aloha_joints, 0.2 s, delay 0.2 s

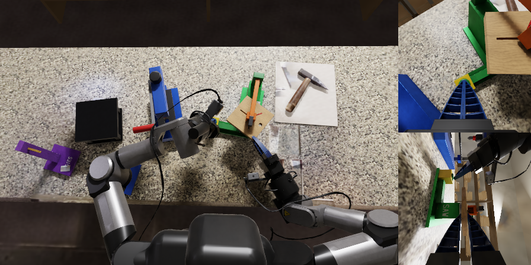R joints -39 -84 85 -131 78 56 -44, 409 -164 107, 86 51 0, 0 0 100, 14. L joints -75 44 -53 -101 59 73 56, 493 -4 75, 47 -35 -81, -60 -80 0, 0. Camera 147 1 1083, 28 5 -96, 2 -100 -4
[-1.313, 0.773, -0.928, -1.761, 1.031, 1.277, 0.980, 0.00, -0.677, -1.474, 1.480, -2.278, 1.369, 0.984, -0.769, 0.14]

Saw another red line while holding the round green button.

[-1.315, 0.773, -0.928, -1.761, 1.042, 1.288, 0.980, 0.00, -0.667, -1.476, 1.486, -2.296, 1.373, 0.994, -0.784, 0.00]
